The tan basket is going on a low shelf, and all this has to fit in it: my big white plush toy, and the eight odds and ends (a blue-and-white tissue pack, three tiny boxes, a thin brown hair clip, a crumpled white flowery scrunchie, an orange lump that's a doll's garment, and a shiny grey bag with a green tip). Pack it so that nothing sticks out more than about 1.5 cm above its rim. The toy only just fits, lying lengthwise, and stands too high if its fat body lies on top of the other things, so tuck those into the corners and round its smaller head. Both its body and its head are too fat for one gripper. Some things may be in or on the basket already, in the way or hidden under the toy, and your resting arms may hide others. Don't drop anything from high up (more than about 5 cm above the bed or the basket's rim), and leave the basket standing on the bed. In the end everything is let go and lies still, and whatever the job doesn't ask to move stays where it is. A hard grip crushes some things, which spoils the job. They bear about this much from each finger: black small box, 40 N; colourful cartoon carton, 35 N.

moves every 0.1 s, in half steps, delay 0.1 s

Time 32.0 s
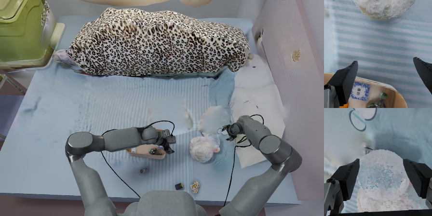C562 R607818366489598514537517409060e611677293 L522813343543590508520499402073e410707311

L592504467500474502506e577518534
L574520476500480504500e578512530
L540536493500490504505
L522540500
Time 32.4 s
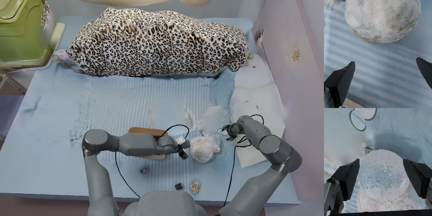C562 R607818366489598514537517409060e611677293 L539814338539590516537500407079e423713316

L502530506e519494507
L500512502e512484505
L496500504
L498500504
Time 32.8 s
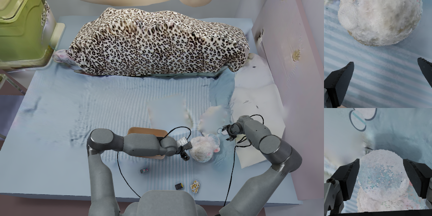C562 R607818366489598514537517409060e611677293 L541819338539591516538500407081e427713318

hold
hold
R494526504 L510518501
R491552509500498500500 L520536501500498500500
R490580507 L526560500500496500500
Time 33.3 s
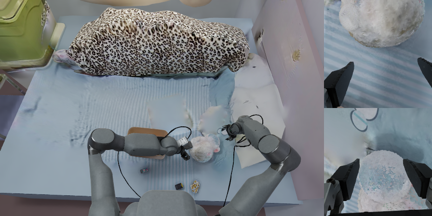C562 R606821367489598515537518409060e610679294 L542820338539591516538500408081e429714318

R492590507498496500500 L527574506500494500500e557520510
R492584505 L523578508e559518508
R492574505 L515574511
R496540504 L513562513
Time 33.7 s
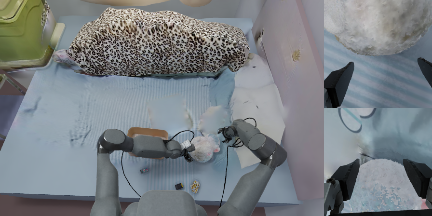C562 R605837368488598514539517410060e607690300 L548833339539590517540500409081e439719319

R498516500 L517552509
R490506499 L519532511
R479514494 L519520511
R473514488 L521510510
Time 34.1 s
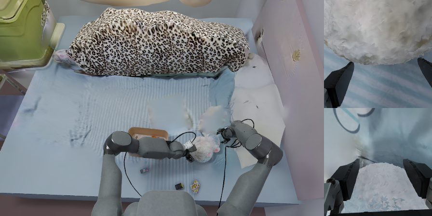C562 R603840368488598514539517410060e606693302 L552842341539591517541500409081e445724319

R473508486 L525504510
R473504486 L525500510
R467504484 L529496512
R467506484 L525492508
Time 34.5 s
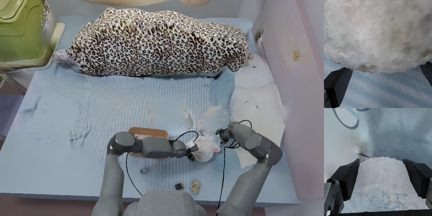C562 R602841368490598515538518409060e605693302 L554844342537591516541500409083e449726319

R467506484496498504500 L521490506
R467508484496498504500 L519488507
R467508484496498504500 L519488507
R467508484496498506500 L519488507
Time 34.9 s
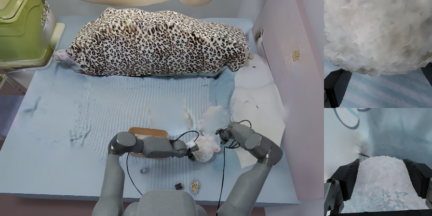C562 R602841368491598516538518409060e605692302 L554844343537592516541500409083e450726319

R467508484496498506500 L518488505
R469508484496498506500e490498507 L518488505
R469508484496498506500e490498507 L518488505
R467508484496496504500 L518488505
R467508484496496506500 L518488505
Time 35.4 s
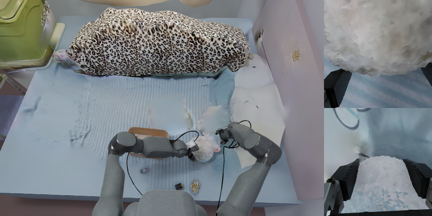C562 R602841368491598516538518409060e604692303 L554844343537592516541500409083e450726319

R467508484496496506500 L518488505
R469508484496496506500 L518488505
R469508484496498506500 L518488505
R469484484496498506500 L518466505
R469462484496498506500 L518442505
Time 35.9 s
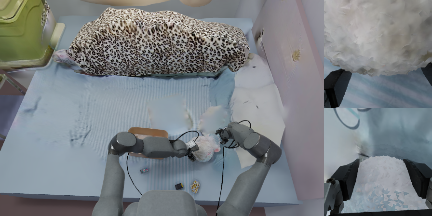C562 R602840368491598516538518409061e604690302 L554844342536592516541500409083e449725319

R469430486496498506500 L521406508502500494500
R471410488496498506500 L521384510504502494500
R459394487498504506500 L503370516502508498500
R445390482498508506500 L487364519500512502500
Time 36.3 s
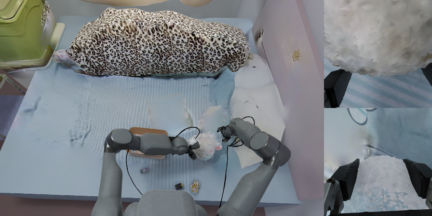C562 R601825367491598515537517409061e605680298 L553829342536592515540499408083e445716320

R412408482499512508500 L454382526500514504500
R388428482497514508500 L428402527500516504500e451382492
R362460480497512508500 L404440527500518506500e451392484
R350478485499510508500 L392464532503518508500
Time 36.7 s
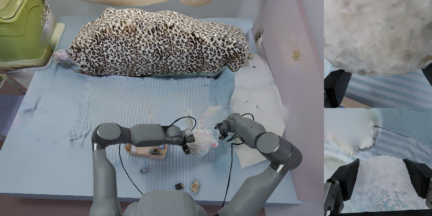C562 R589808366491598516526517405061e604667293 L539811345531595508530499405083e436698320

R346494481497510508500 L390484526501518508500
R346498481497512508500 L391486524500518506500
R346502483499512508500 L391488524500516506500e468438474
R346502481499512508500 L393488520498518506500e480436475
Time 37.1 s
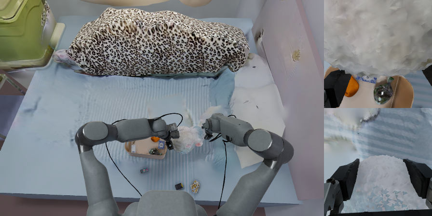C562 R566806364492598517514518403061e596664297 L513809351524597504518500402083e425685315

R344500482499510508500e462518531 L391488522501520508500
R342496484499510508500e460522531 L393490524501518508500
R342496484499512510500 L395492522501518508500
R344496486499512510500 L395490522501518508500
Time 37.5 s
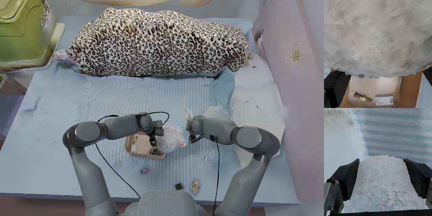C562 R542807362492598517502518402061e588667303 L487809355516599501506500400083e420676311

R344494486499510508500 L397490520500518506500
R343492490501510508500 L397492522500518506500
R345502490501512510500 L399504522501518508500
R349512489501512510500 L403514519501518508500
